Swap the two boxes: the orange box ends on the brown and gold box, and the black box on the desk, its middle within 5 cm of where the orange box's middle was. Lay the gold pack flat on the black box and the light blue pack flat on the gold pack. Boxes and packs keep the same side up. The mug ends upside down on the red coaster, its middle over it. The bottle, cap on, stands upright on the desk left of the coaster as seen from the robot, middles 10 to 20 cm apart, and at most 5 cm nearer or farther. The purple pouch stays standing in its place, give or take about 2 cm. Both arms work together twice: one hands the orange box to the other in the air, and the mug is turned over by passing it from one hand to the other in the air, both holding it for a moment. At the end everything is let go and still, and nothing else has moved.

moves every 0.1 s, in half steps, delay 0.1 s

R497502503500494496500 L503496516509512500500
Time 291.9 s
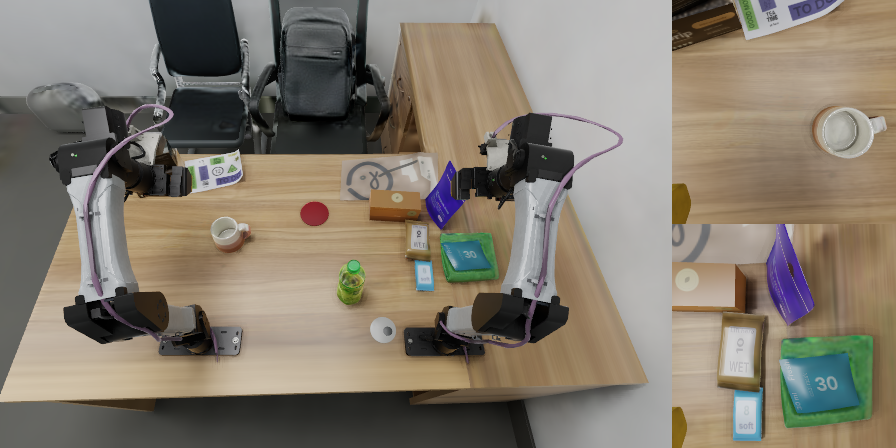C560 R585662370500590544600500500094 L406662371499589546600500500094

R493504510499486494500 L504490533519522498500
R473518523496462486500 L487498554534540498500
R453532537491442480500 L472506568548554494500
R423554553484416474500 L436534573556560492500
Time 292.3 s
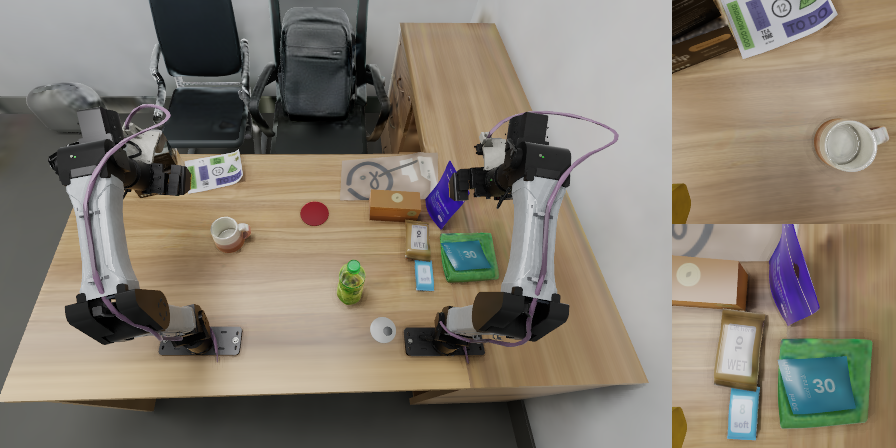C560 R581664372498591542599496513094 L402664376506584553600499490094

R405570563480400472500 L418546577562564492500
R398578566477390469500 L407562580565566488500
R396578565477386469500 L406570582564570486500
R397570564477384469500 L414572576566570481500
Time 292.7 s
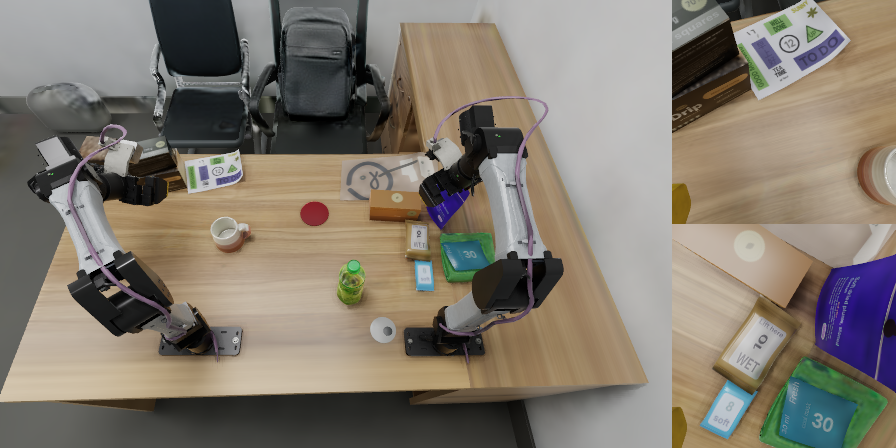C560 R567676380492596527582491557094 L386677383523572565596494472094

R399564563478382471500 L421568569567570478500
R405564556477390473500 L419556572564560477500
R409568550472398473500 L413544579563550478500
R426566540475422478500 L433534579552534485500
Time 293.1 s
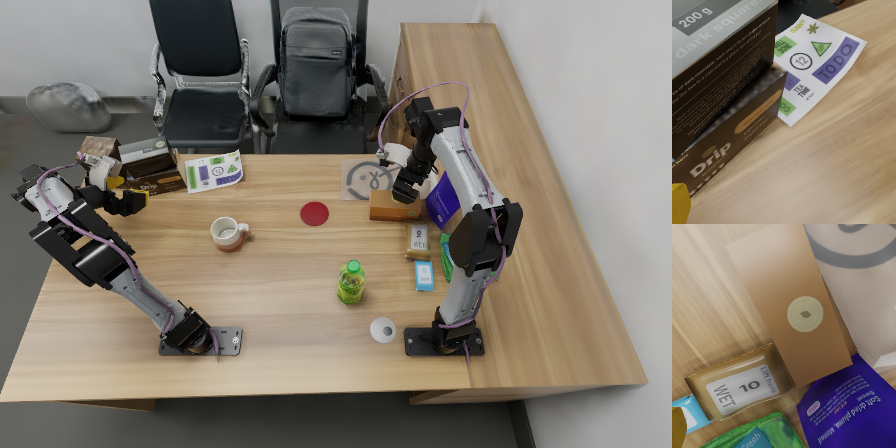C560 R547690395495599510531492595094 L365698397552550569582494443094

R442560531477442484500 L453526576541524488500
R475544507482466489500 L503502549527514488500
R493524494485480491500 L530484532519510489500
R506508484489490494500 L556478512511508486500
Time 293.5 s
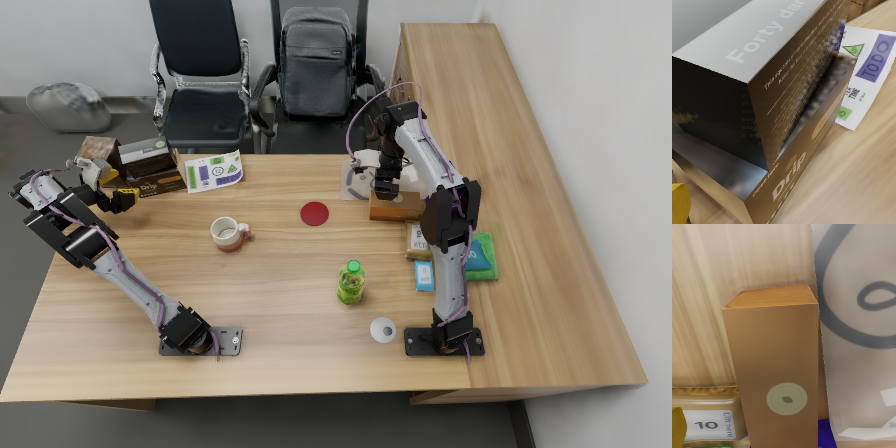C560 R538699401499600502508498600094 L358706406558541571577502436094

R505500487490494498500 L560474501510506489500
R505502487490496498500 L553460496509502491500
R505502487492496497500 L547452492510500493500
R504504485490496498500 L544454495510500493500
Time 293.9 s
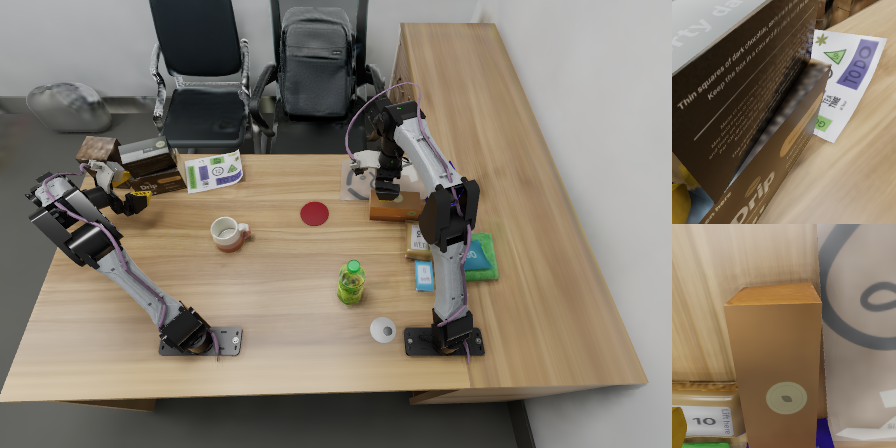C560 R538698401500600502506498600094 L365707405560539570576500435094

R504504485490496498500 L549460497507500492500
R503504488492498497500 L555464499507502490500
R503504492 L557466500507502490500
R500500496 L555466499507502490500
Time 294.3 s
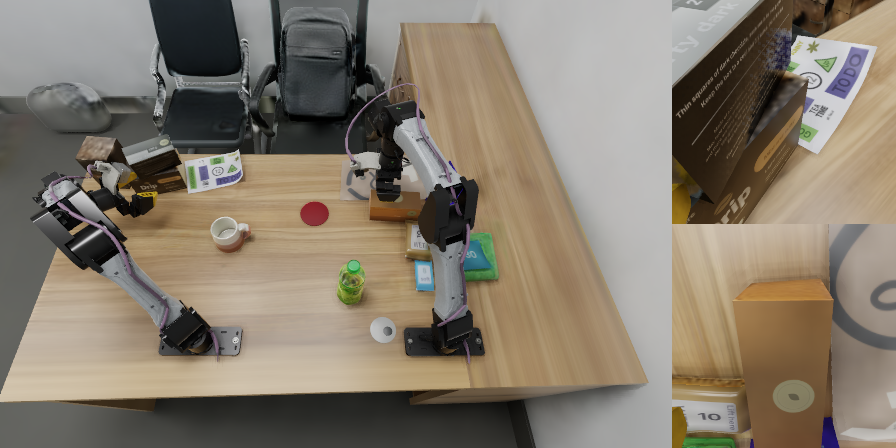C560 R538699400501600499505501600094 L370706404559539570576501435094

L551468497505502491500
L542468496505504491500
L536470497504504489500
L531472490504506489500
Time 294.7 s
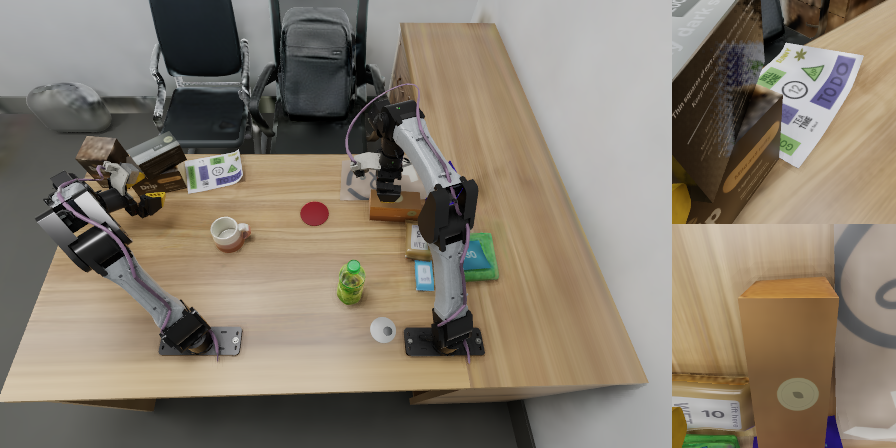C560 R539699399501600498505502600094 L376706403560538570576501435094

L529472482501506488500
L520468471495506489500
L510464458488506488500
L485448463480502496500
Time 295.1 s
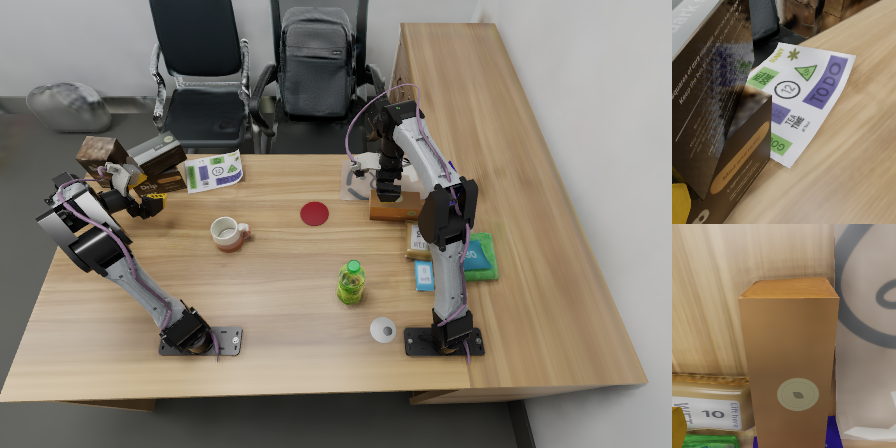C560 R539699399501600498505502600094 L377705402561539569575499434094

L462436474471498504500
L449428490466496513500
L454430501458498515500
L463438510463500515500
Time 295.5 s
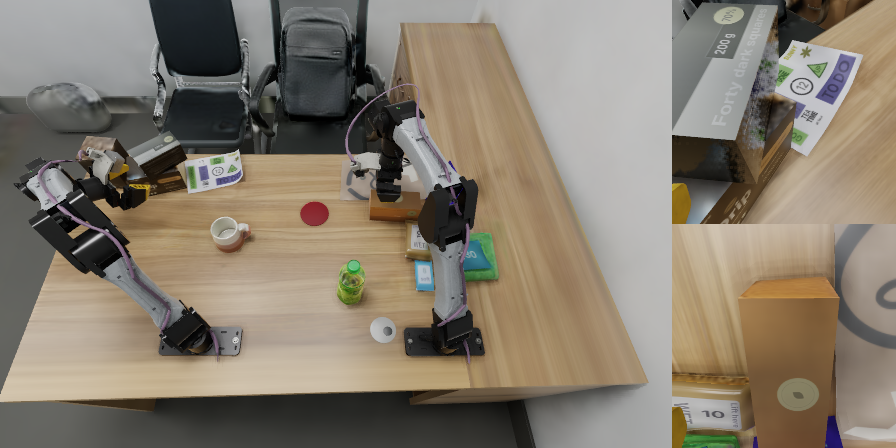C560 R539699399501600498505502600094 L367691403554551567576504435094

L469446514468500512500
L484470509476500504500
L497486508482500499500
L512504497485502491500
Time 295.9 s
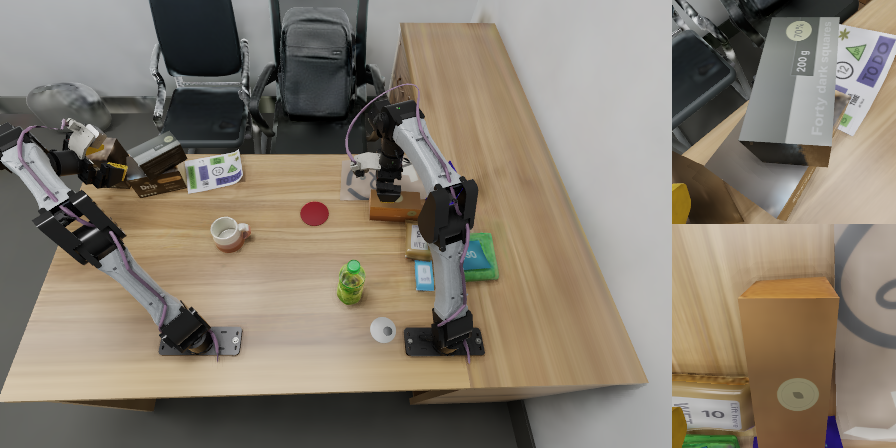C560 R539699399501600498505502600094 L358681408545562564576511436094

L516510493486500489500
L519510489488500488500
L518506492491500489500
L519506494492502488500
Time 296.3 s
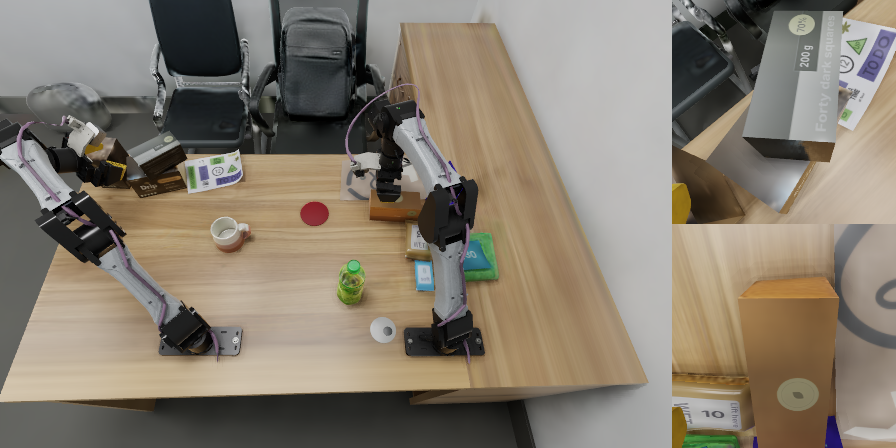C560 R539699399501600498505502600094 L358682408545563563576510436094

L519504494492502488500
L515504495493502490500
L511502500497500493500
L506500499
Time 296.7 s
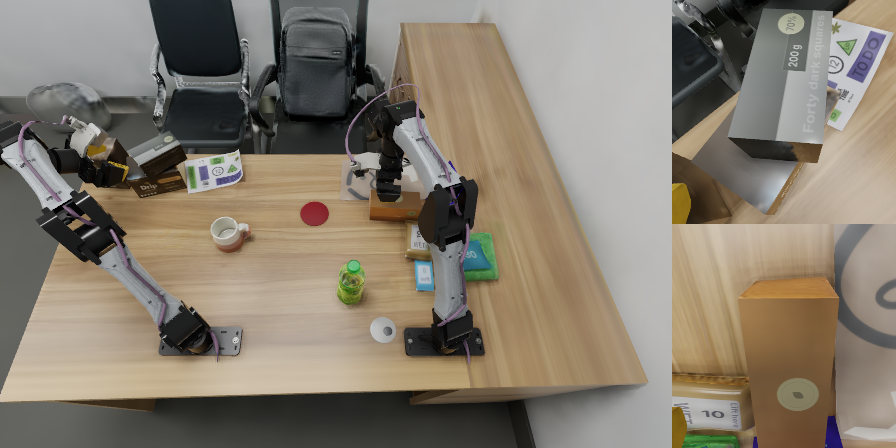C560 R539699399501600498505502600094 L360683407548564560576505435094

L503496501
hold
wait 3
R498504510503500503500 L492500506497494503500
R495508518509500505500 L483502512494486507500
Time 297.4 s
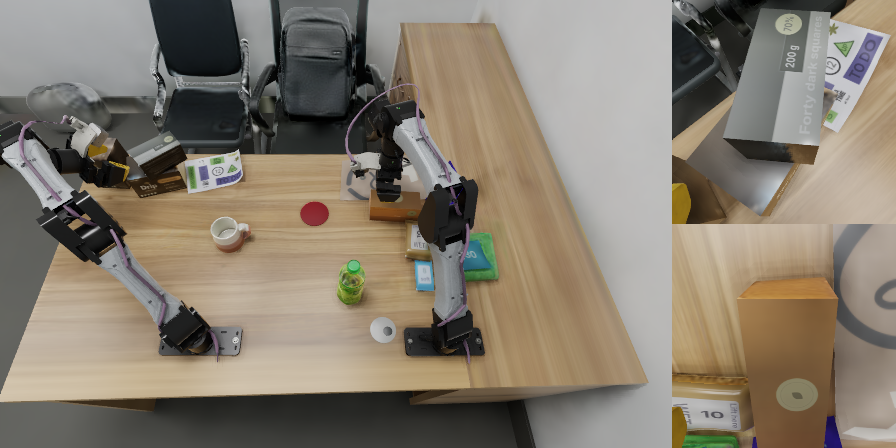C560 R539699400501600498505501600094 L360683407548564560576503435094

R496532520509500505500 L486500526488480517500
R499554516506502504500 L491494537483474525500
R504566505 L506492548486482528500
R507558501505502502500 L517492552493490527500
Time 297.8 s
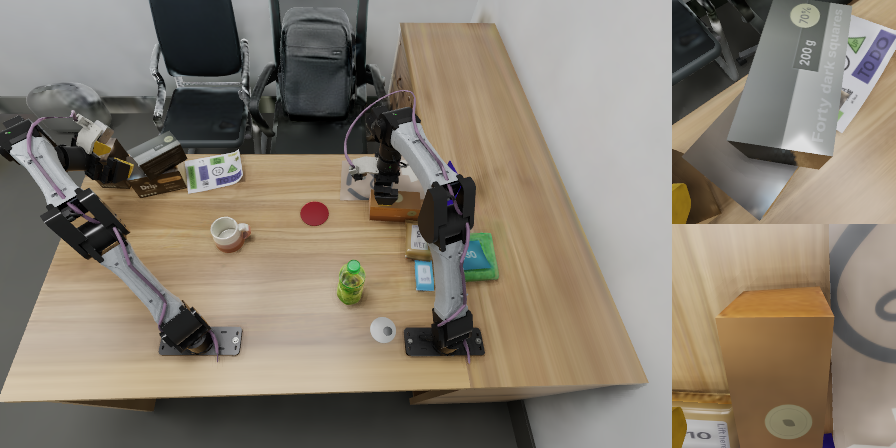C560 R538709401502600498505502600094 L362686412543570557581499441094

R506544504508502503500 L515508548495496522500
R504528509511502506500 L511524543497498517500
R502524510513502505500 L505534540495498513500
R503526507511502504500 L501548537495500509500
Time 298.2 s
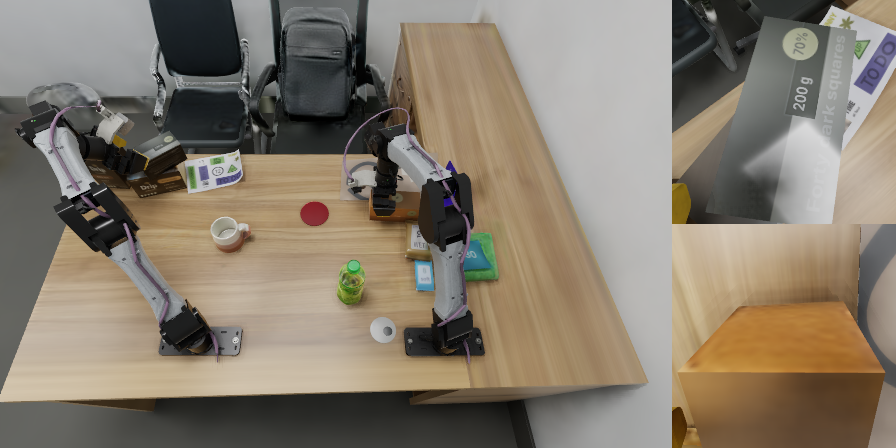C560 R539720400502600496505504600094 L369688419541573554580500440094

R503520503508502503500 L500556535493500508500
R505516498506502504500 L502560534493500508500
R506508495 L503558531493500508500
R507498492 L504552529494502507500
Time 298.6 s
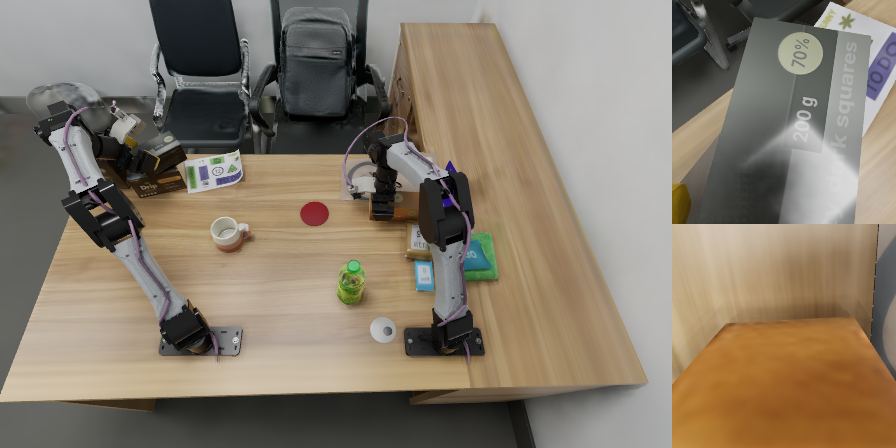C560 R539726400502600497505503600094 L372694422543575551579497438094

R505486498 L497542523495500509500
R504480498 L492534517497500508500
R505478498503502503495 L486522513498498510500
R505478496503502501495 L484516509500498509500
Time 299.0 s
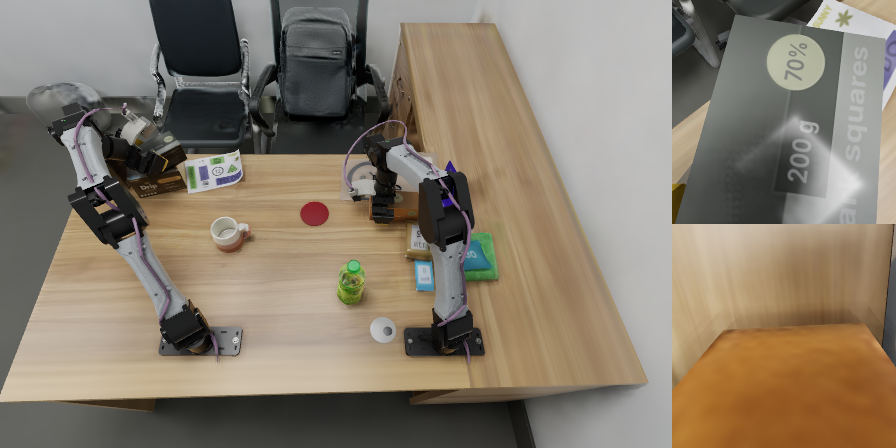C560 R539727400502600497505503600093 L375698425544575548577495437094

R505480496503502501490 L484516507500498509500
R504486494501500502490 L484516507500498509500
R504494494498500501490 L484516507500498509500
R502502495497500499490 L484516507500498509500
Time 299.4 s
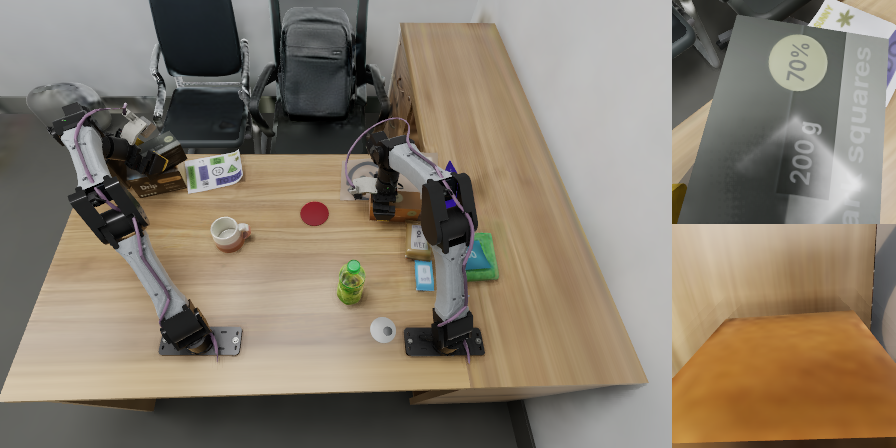C560 R540724400501600500506500600080 L374699425544576549578496437094

R500504496497500499490 L487514506499498507500
R498504496497500499490 L491512504
R498504496497500499490 L495508502
R498504496498500501490 L498504501
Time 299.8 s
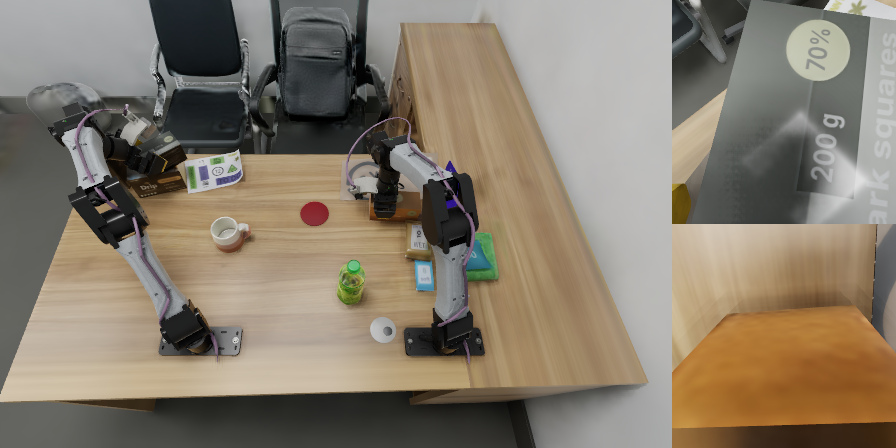C560 R540724399501600499506501600065 L373701426541577549578498438094

R497504499498500501490
R497504499498500501490 L500496500
R497504499498500501490 L502496499
R497504499498500501490 L502496499
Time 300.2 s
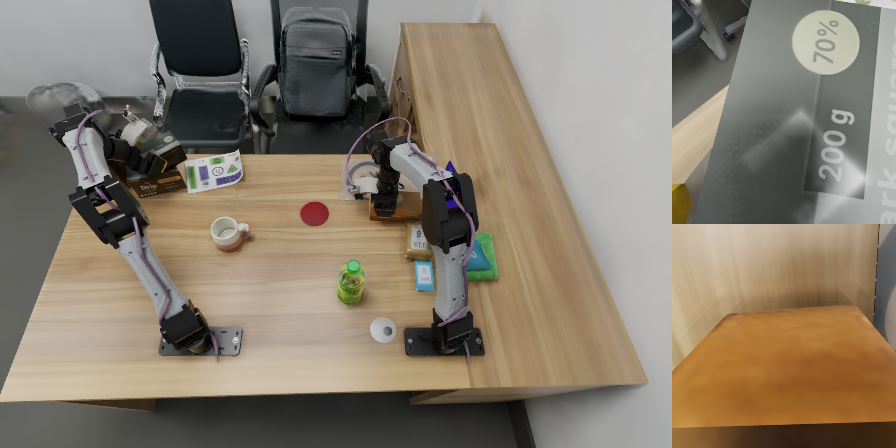C560 R540724399501600499506501600058 L372701426541577549578498438094

R497504499498500501495 L502496499
R497504499500500500495 L502496499
R498504501500500500495 L502496499
R500502500500500500505 L502496499
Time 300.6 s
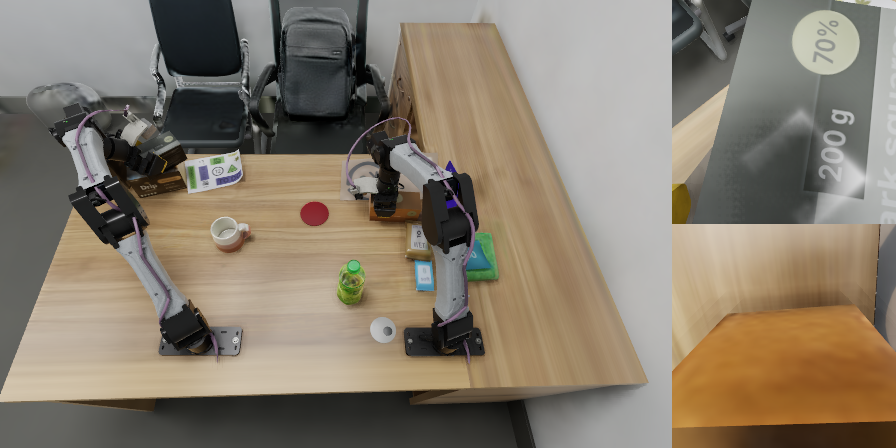C560 R540724399501600499506501600058 L372701426541577549578498438094

R500502500 L502496499500500500495
L502496499500500500495
L502496499500500500490
L500496500500500500490
L500496500500500500490
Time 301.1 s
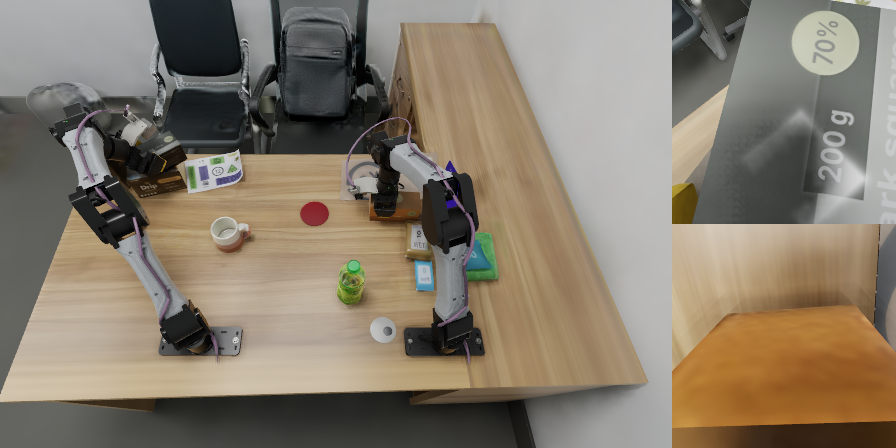C560 R540724399501600499506501600058 L373701426541577548578498438083

L501496502502500499490
L499496503503500501490
L499496503503500501490
L498496501500500500490
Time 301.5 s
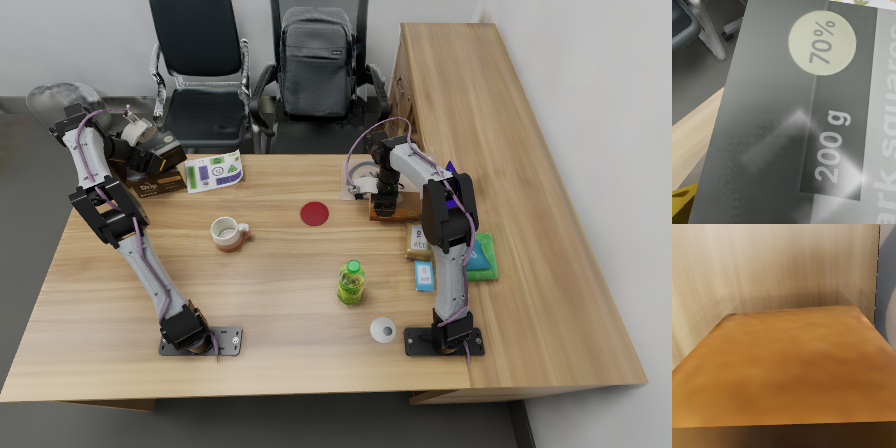C560 R540724399501600499506501600058 L373701426541577548578497438071

L498496501500500500490
L498496501503500501490
L499496503503500501490
L499496503503500501490
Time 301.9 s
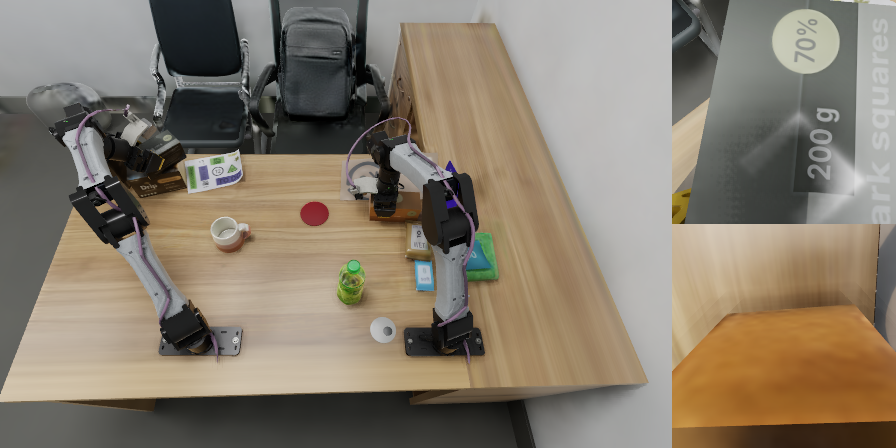C560 R540724399501600499506501600058 L373701426541578548578497438064

L500496500502500499490
L500498500502500499495
L500498500502500499495
L500498500502500499495
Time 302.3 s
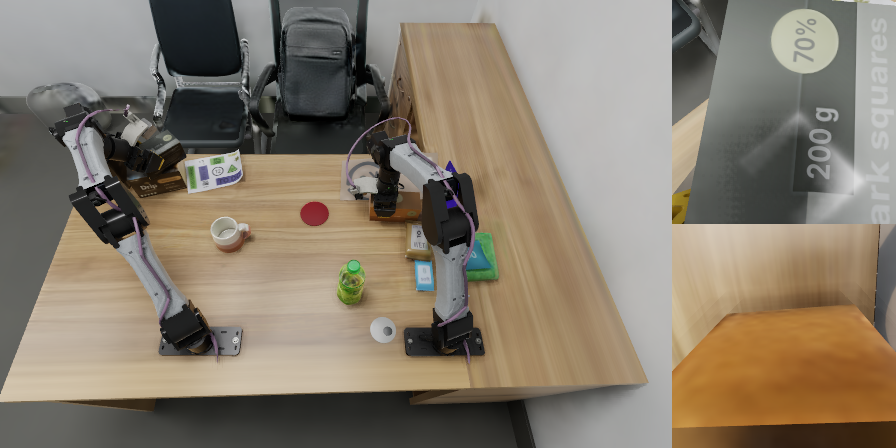C560 R540724399501600499506501600058 L373701426541578548578497438064

L500496500502500499505
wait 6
R502492499 L500484500503500501500
R503480497499498498500 L499470503507500501500
R505462491497498497500 L500450504512498501500
R505444487494498496500 L498430505514494502500
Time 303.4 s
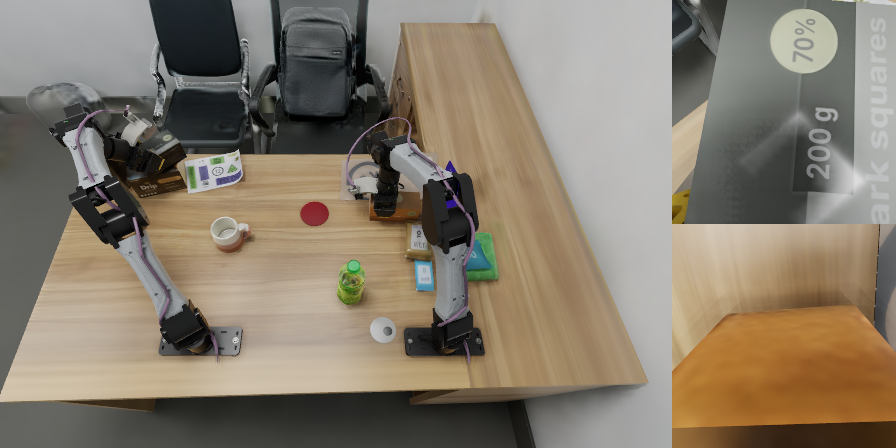C560 R540724399501600498506502600058 L373701426541577548578497438064

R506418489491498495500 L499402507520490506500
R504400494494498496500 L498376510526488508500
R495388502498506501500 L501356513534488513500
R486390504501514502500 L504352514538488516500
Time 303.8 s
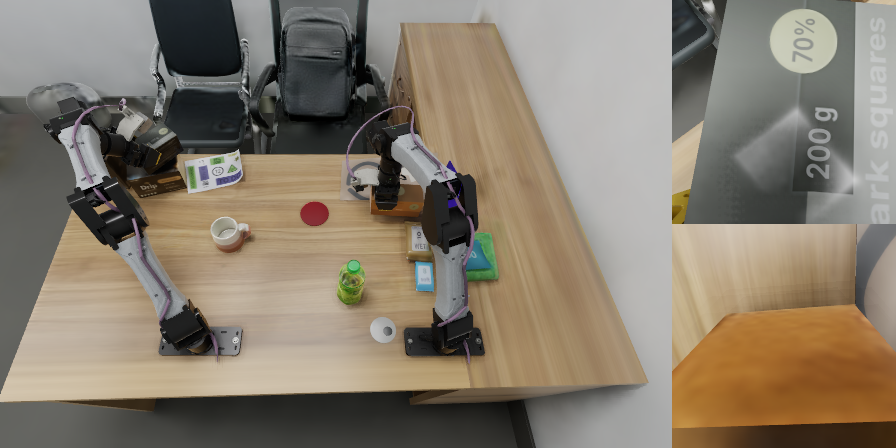C560 R539711400500600498507502600058 L372690426537574556581504442064

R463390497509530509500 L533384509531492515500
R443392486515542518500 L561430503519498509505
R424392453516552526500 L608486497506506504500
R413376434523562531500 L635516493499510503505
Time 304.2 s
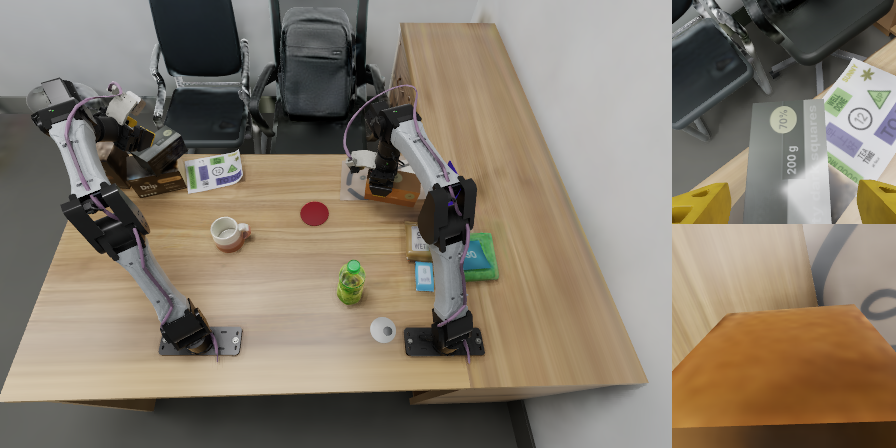C560 R532700400495600502524499597058 L382674425533567566581515444055

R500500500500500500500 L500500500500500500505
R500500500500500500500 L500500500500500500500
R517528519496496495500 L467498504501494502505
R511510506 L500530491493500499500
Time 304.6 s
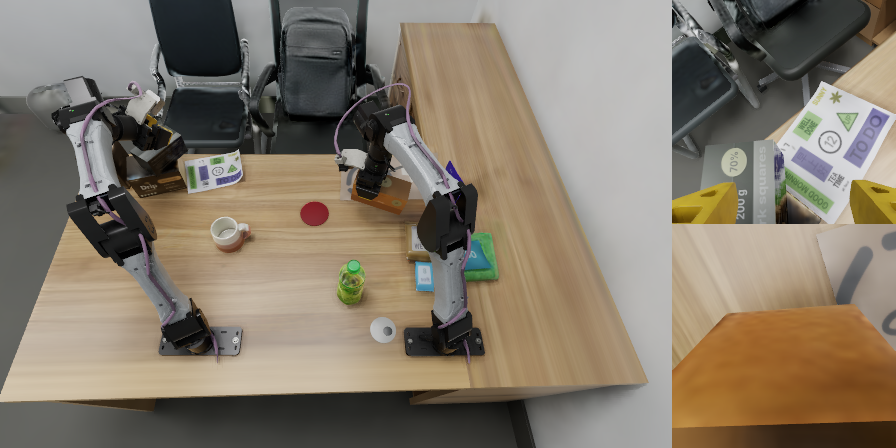C560 R528699396492600501532501595058 L387674424535567566581514443049

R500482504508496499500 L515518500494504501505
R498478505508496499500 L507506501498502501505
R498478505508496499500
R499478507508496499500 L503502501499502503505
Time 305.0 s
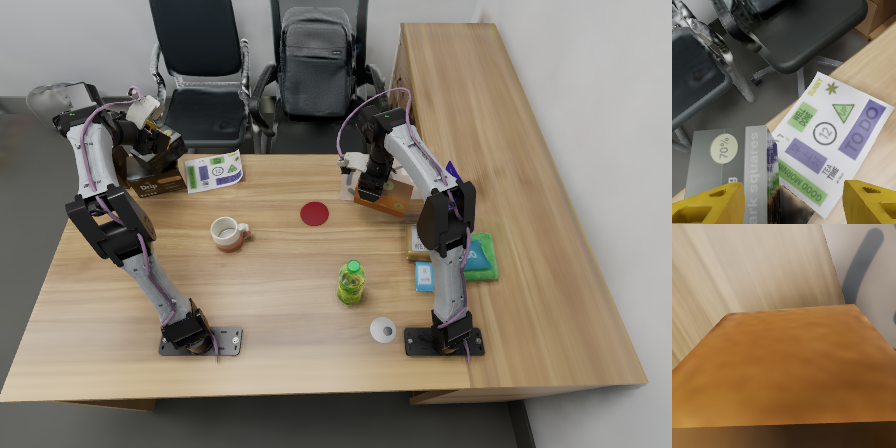C560 R528700396493600500532502595058 L389676424536567564580512441044

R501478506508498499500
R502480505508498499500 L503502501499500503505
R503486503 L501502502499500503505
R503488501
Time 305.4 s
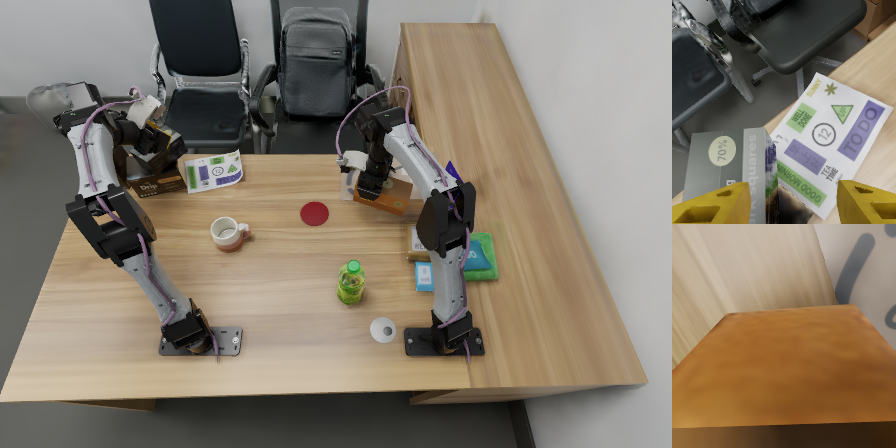C560 R528699397493600503531500595058 L389676424537567564580512441038

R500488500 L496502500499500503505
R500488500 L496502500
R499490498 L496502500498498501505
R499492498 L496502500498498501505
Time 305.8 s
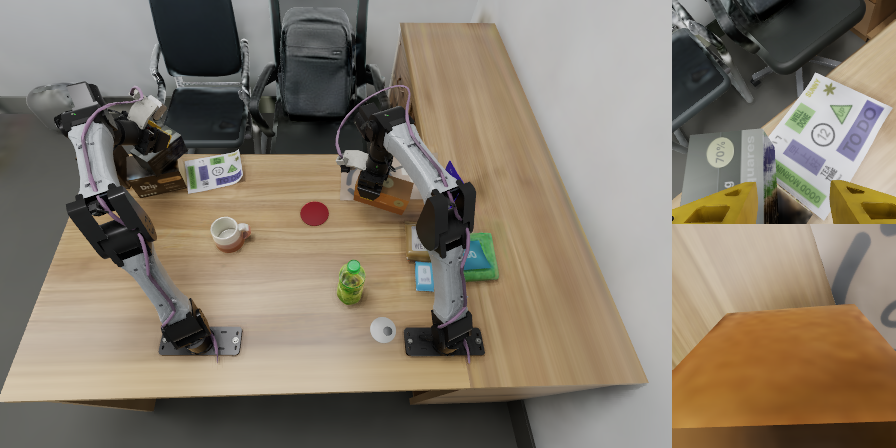C560 R528698397494600504531499595058 L389676424537568564579513441031

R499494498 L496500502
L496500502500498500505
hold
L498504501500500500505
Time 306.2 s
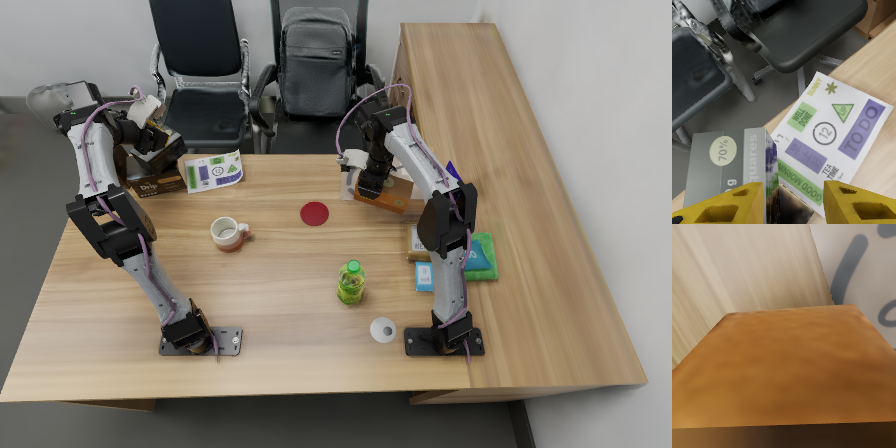C560 R528697397493600504530498595058 L389676424536568564580513441025

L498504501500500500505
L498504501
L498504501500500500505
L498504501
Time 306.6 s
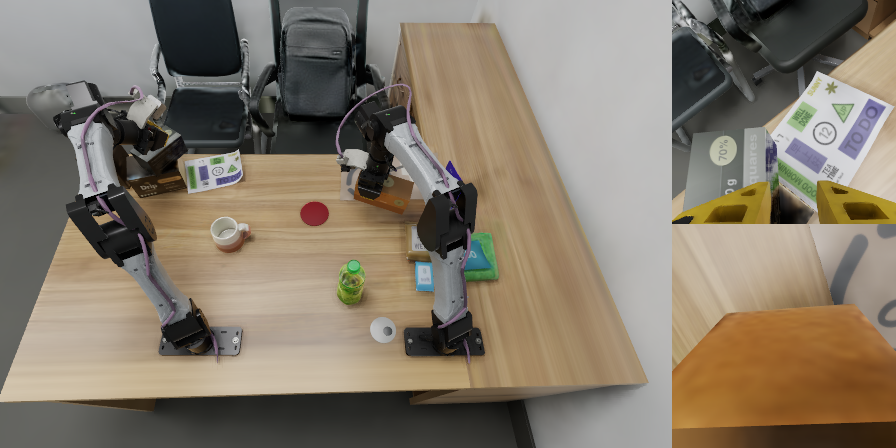C560 R528697397493600504530498595058 L389676424536568564580513441019

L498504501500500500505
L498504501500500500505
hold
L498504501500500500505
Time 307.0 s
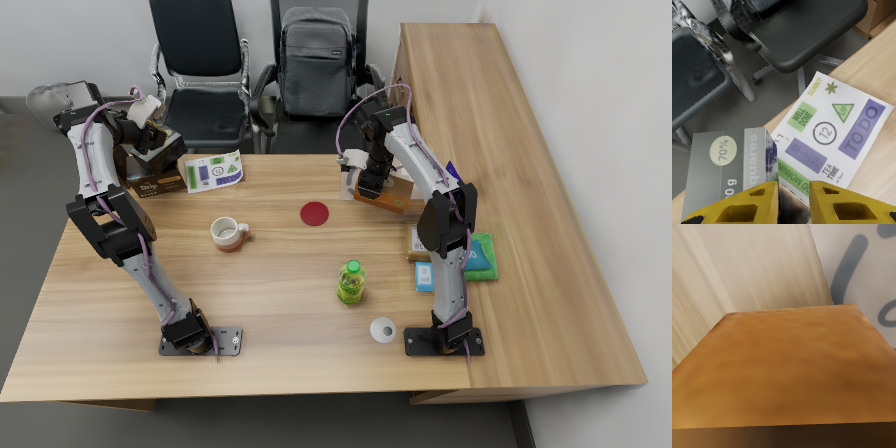C560 R528697397493600504530498595058 L389676424536568564580513441014

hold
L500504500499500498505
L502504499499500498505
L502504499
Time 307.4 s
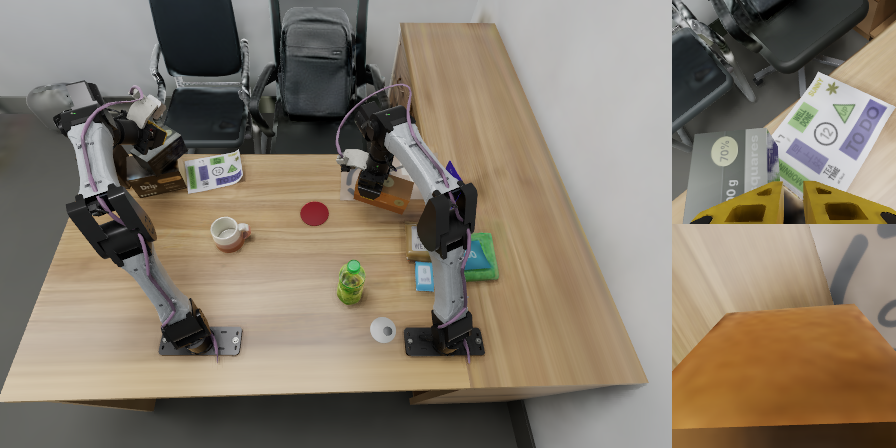C560 R528697397493600504530498595058 L389676424536568564580514441007

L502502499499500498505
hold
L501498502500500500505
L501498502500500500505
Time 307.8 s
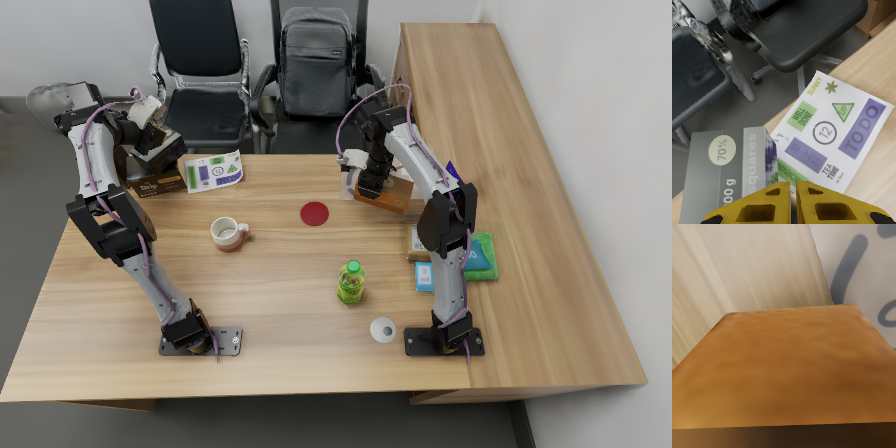C560 R528697397493600504530498595058 L389676424536568564580513441001

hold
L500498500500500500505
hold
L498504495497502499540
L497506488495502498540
